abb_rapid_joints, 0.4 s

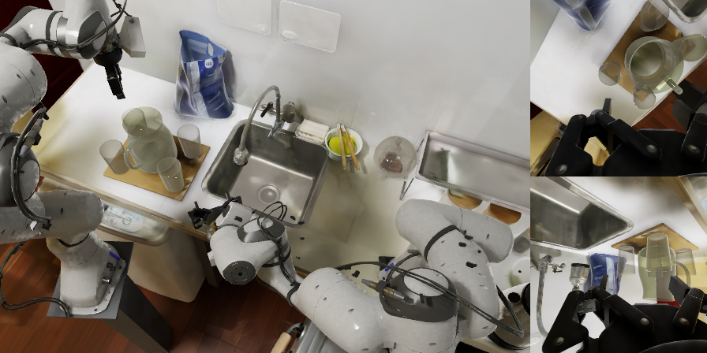R joints -16 -61 104 -134 -7 167 90, 151 119 165, 80 32 -50, -38 93 0, 89. L joints 7 -28 -16 -137 -5 113 -116, 418 397 339, 6 3 -100, -95 -31 -7, 89. Camera -428 -56 1222, 53 2 -85, 4 -100 0
T_ROB_R: MoveAbsJ [-16.0,-61.0,104.2,-133.9,-7.2,166.5,90.4], vmax, fine, tool0;
T_ROB_R: g_MoveTo 88.8;
T_ROB_L: MoveAbsJ [6.6,-27.6,-16.5,-136.6,-5.3,113.2,-115.5], vmax, fine, tool0;
T_ROB_L: g_MoveTo 88.5;

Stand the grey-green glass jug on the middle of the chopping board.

T_ROB_L: MoveAbsJ [6.6,-27.5,-16.6,-136.3,-5.3,113.0,-115.7], vmax, fine, tool0;
T_ROB_L: g_MoveTo 88.8;
